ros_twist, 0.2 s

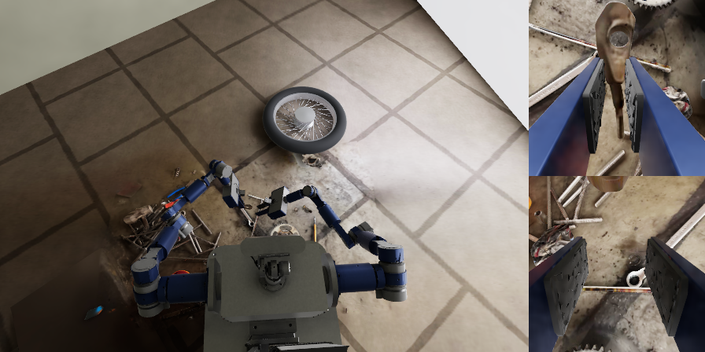R 434 23 202, 0 75 -66, 95 -21 -24, 37. L 453 113 244, -23 -31 -92, -97 3 23, 12. Camera -140 31 1600, 49 -3 -87, -6 -100 0

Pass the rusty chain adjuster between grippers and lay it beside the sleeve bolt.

right_twist: {linear: {x: -0.017, y: 0.060, z: 0.038}, angular: {x: 0.10, y: 0.01, z: 0.07}}
right_gripper: {position: 0.038}
left_twist: {linear: {x: 0.001, y: -0.032, z: 0.041}, angular: {x: -0.08, y: 0.07, z: -0.58}}
left_gripper: {position: 0.000}
